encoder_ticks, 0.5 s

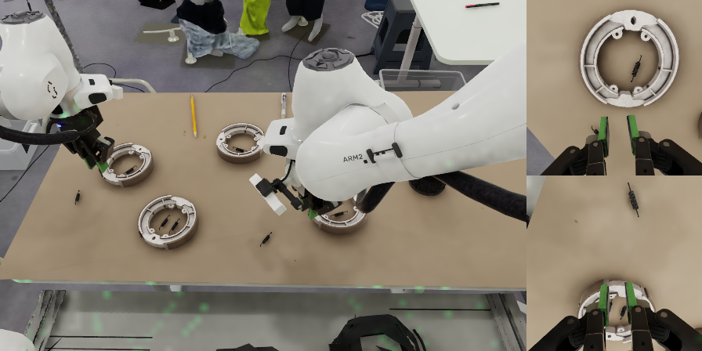R joints 63 -6 -19 -139 -2 133 -76, 343 -80 66, 0 0 -100, 81 58 0, 17. L joints -3 -7 1 -140 0 132 17, 467 388 68, -1 -1 -100, -34 -94 1, 21. Camera -124 -6 705, 66 2 -75, 1 -100 -2
2765,1976,1830,472,2023,3564,1183,17,2013,1964,2057,459,2049,3555,2240,21

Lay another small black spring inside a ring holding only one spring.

2812,2095,1886,557,2070,3588,1023,17,2079,1912,2073,344,2061,3621,2021,21
